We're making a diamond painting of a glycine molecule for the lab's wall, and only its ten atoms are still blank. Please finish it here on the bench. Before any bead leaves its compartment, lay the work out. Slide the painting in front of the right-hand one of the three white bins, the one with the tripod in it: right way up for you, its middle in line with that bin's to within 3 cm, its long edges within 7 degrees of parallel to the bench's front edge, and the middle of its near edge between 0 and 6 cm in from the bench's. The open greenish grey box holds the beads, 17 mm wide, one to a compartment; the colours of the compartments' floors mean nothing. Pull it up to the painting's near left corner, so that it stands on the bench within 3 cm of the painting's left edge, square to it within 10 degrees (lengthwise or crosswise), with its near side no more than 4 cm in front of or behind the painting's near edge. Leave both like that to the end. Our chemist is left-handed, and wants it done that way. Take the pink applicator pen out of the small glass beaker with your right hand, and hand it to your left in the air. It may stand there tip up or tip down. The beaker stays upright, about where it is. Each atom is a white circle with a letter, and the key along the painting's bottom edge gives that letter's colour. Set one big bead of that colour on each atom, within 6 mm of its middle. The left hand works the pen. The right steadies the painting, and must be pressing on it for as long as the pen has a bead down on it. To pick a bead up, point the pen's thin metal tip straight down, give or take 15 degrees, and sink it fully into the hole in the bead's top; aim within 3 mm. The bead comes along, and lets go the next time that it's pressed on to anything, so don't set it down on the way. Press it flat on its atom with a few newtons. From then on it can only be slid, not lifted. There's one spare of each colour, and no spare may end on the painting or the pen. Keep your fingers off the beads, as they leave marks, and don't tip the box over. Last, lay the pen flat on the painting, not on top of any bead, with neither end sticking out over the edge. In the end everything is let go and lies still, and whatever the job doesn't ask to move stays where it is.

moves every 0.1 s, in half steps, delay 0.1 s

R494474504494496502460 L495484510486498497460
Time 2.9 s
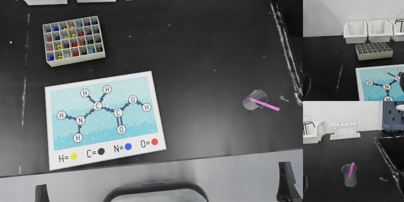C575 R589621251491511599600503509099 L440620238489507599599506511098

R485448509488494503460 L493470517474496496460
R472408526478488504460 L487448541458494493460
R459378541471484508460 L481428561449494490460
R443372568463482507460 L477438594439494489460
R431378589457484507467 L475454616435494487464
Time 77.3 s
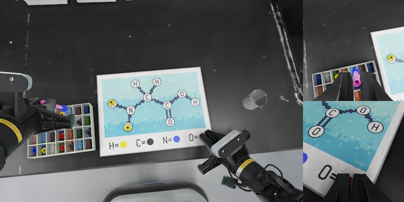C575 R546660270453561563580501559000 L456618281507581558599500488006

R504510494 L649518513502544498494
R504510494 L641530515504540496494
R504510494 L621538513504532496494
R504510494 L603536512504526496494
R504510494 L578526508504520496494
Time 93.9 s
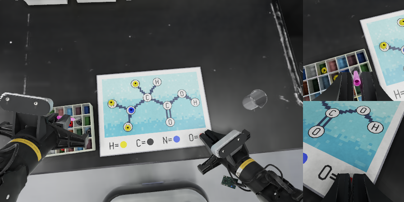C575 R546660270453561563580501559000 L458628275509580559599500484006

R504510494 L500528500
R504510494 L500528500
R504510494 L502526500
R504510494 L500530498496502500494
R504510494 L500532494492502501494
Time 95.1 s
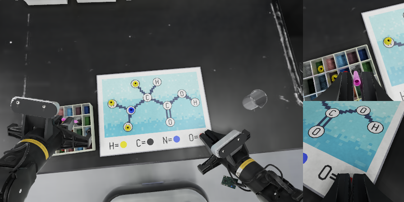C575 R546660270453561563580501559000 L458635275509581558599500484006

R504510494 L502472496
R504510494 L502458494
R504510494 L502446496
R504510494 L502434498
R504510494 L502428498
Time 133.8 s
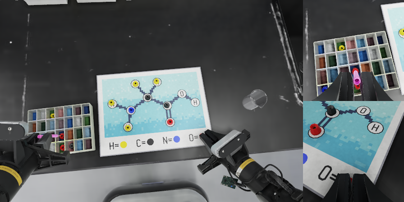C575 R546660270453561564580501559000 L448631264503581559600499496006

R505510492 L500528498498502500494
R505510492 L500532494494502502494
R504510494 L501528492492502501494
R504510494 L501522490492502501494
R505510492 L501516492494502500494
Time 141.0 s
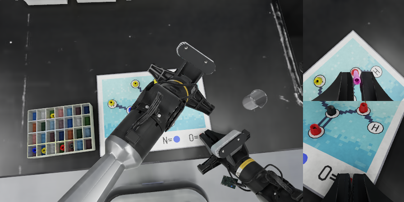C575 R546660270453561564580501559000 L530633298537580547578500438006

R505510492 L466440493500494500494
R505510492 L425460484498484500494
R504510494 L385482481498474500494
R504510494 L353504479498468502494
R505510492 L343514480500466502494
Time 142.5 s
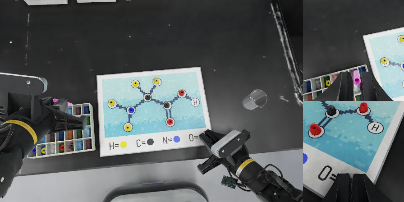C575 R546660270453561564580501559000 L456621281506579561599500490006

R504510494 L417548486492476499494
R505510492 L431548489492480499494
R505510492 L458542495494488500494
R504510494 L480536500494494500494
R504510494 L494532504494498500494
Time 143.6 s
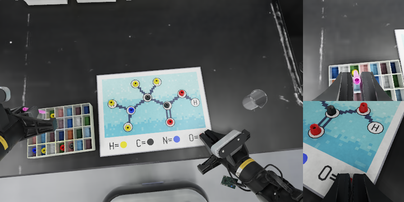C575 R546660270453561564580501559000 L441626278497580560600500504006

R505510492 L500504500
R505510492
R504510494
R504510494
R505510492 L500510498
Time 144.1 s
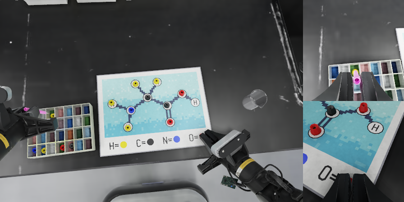C575 R546660270453561564580501559000 L441627278497580559600500504006

R505510492 L500520498
R505510492 L500526500
R504510494 L500528502
R504510494 L500526502
R505510492 L500524502
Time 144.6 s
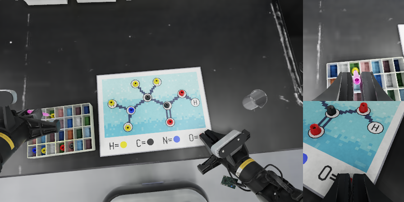C575 R546660270453561564580501559000 L441632278498581559600500504006

R505510492 L500528498
R504510494 L500532496496500500494
R504510494 L500528494492500499494
R505510492 L501524490490500499494
R504510494 L501516492492500499494
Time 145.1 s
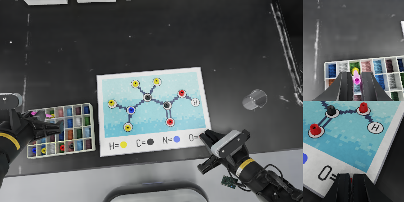C575 R546660270453561564580501559000 L441636278497581559600500504006

R505510492 L500510496496500500494
R505510492 L500500502500500500494
R504510494 L499492510502500500494
R504510494 L499482508
R505510492 L499470508
R505510492 L500454506
R504510494 L500444502
R504510494 L500432500
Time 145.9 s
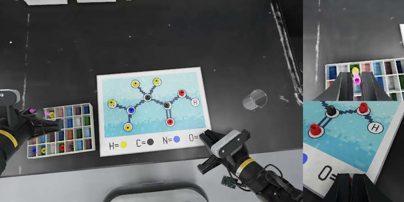C575 R546660270453561564580501559000 L441633279498581559600500504006

R505510492 L500426498
R504510494 L514420499502502500494
R505510492 L528418500502506500494
R505510492 L576442506502520500494
R504510494 L618466509502530500494
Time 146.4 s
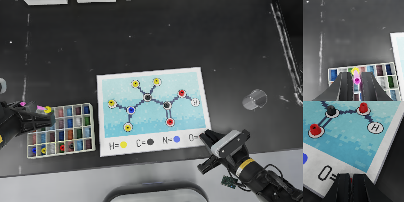C575 R546660270453561564580501559000 L444620280500580559600499502006

R504510494 L647484513502538500494
R505510492 L659492516502540502494
R504510494 L663492519502542502494
R504510494 L665490519502544500494
R505510492 L665486521504544500494
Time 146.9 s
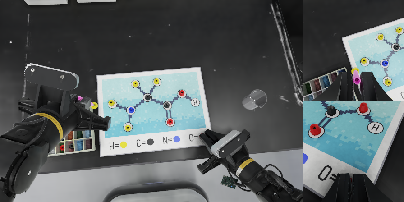C575 R546660270453561564580501559000 L474619283516581557596499474006

R504510494 L669486519504544498494
R504510494 L671488515504542498494
R504510494 L669490513504542498494
R504510494 L664498511504536498494
R505510492 L658504510504532498494
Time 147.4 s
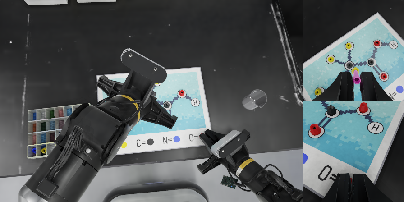C575 R546660270453561564580501559000 L509622288532581549584500446006

R505510492 L640502507504526496494
R504510494 L622496503504522496494
R504510494 L594484501504516494494
R504510494 L574474498506512494494
R504510494 L544464495506508494494
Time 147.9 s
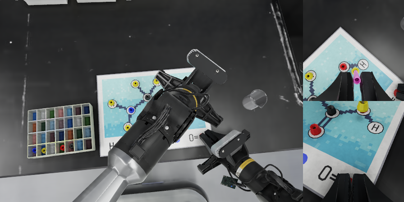C575 R546660270453561564580501559000 L534631292539582543575500433006

R505510492 L523454494506504494494
R505510492 L509450493506502494494
R504510494 L505446492506502494494
R504510494 L505446492506502494494
R505510492 L505448492506502494494
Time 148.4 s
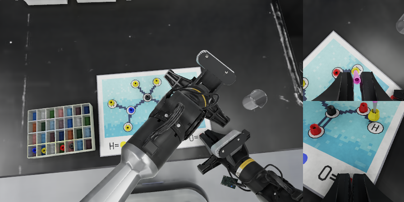C575 R546660270453561564580501559000 L538632292539582542573500432006

R505510492 L505452492506502494494
R505510492 L504464494506502494494
R504510494 L502480496
R504510494 L500494498
R505510492
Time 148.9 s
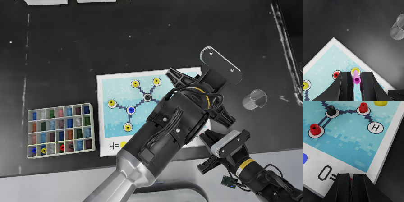C575 R546660270453561564580501559000 L539625291542580544573500431006

R505510492 L500504500
R505510492 L500504500
R504510494 L500504500
R505510492
R505510492
R504510494
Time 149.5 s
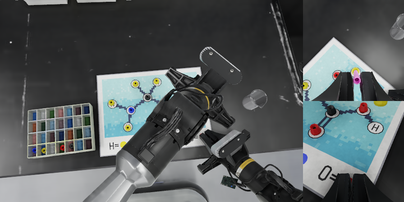C575 R546660270453561564580501559000 L539626291542579544572500431006

R505510492
R505510492
R504510494 L502514504
R505510492 L506530506
R505510492 L506542506
R504510494 L504552504
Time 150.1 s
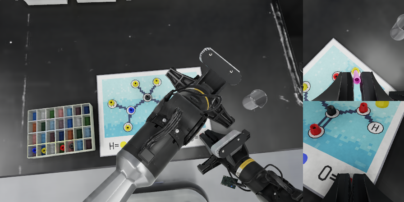C575 R546660270453561564580501559000 L539627291543579545572500431006

R504510494 L502548502
R505510492 L502540502
R504510494 L502530502
R505510492 L502526502
R504510494 L498534498496500504494
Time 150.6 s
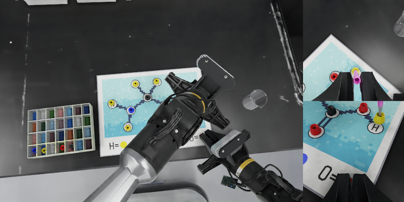C575 R546660270453561564580501559000 L539634291543579545572500431006

R504510494 L494542496491500507494
R504510494 L491548491489500509494
R504510494 L489550487489500511494
R504510494 L485556485487500513494
R504510494 L481564481483498515494
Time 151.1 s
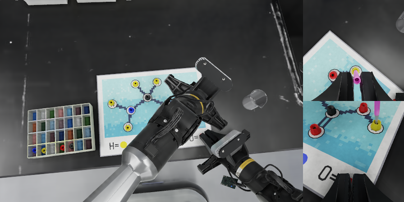C575 R546660270453561564580501559000 L539637291542580543572500431006

R505510492 L485552485487500511494
R505510492 L491538489491500509494
R504510494 L492528493494500506494
R504510494 L496516498496498504494
R505510492 L500506500498498502494
R505510492 L502496502500498498494
R504510494 L502484502
R505510492 L502472502
R504510494 L500458502
R504510494 L498446500
R504510494 L477456488498508506494
R505510492 L456470477495514512494
R505510492 L427492458490526519494
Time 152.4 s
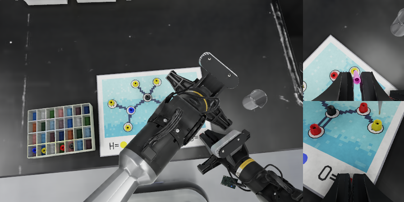C575 R546660270453561564580501559000 L539629290542580542570500429006

R504510494 L402512448486534527494
R504510494 L388524441484538531494
R505510492 L384528437482540531494
R504510494 L387530433480542531494
R504510494 L387532431477542532494
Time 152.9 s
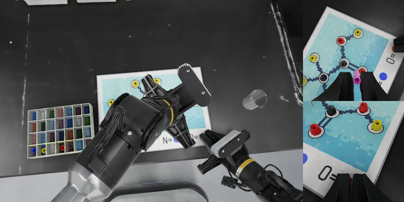C575 R546660270453561564580501559000 L519628280537588528550506414006

R505510492 L393534432478540530494
R505510492 L399534432476536528494
R504510494 L416534439476530524494
R505510492 L428532446478524522494
R505510492 L453530460481514517494
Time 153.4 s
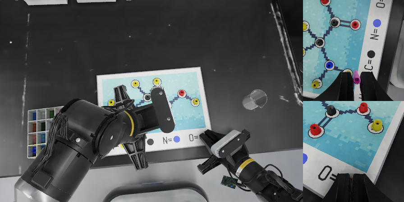C575 R546660270453561564580501559000 L501629270528595514526507404006

R504510494 L470528472481508513494
R505510492 L480528478481502509494
R505510492 L483528481483500509494
R504510494 L485528481483500509494
R504510494 L485528481483500509494
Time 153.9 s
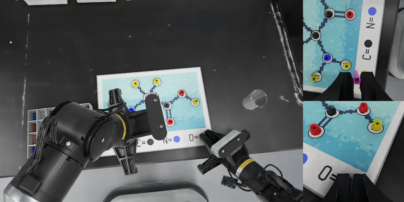C575 R546660270453561564580501559000 L498630268526596512521506402006

R505510492 L487526483485500507494
R504510494 L491520489488500505494
R504510494 L494512494492500503494
R504510494 L498506498
R505510492
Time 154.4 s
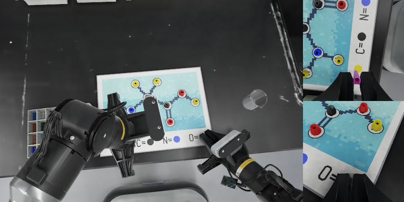C575 R546660270453561564580501559000 L496633265522597505520500402006

R505510492
R504510494 L502496502
R504510494 L502496502
R504510494 L502496502
R505510492
R505510492
R504510494
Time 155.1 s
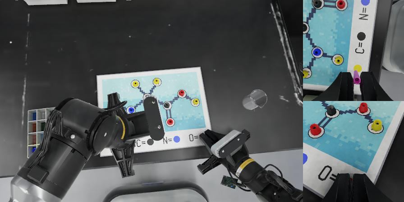C575 R546660270453561564580501559000 L496633265522597504520500402006

R504510494
R504510494
R504510494 L498510496502500498508
R504510494 L497522492
R505510492 L496528494
R505510492 L500526496
R504510494 L502520500
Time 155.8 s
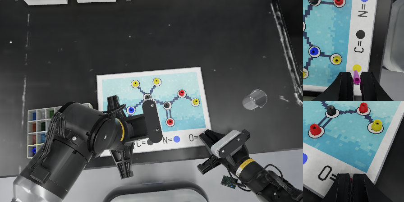C575 R546660270453561564580501559000 L495636265522598504520500402006

R504510494 L502518500
R505510492 L506516500
R504510494 L508514499
R504510494 L516514499
R505510492 L524516502
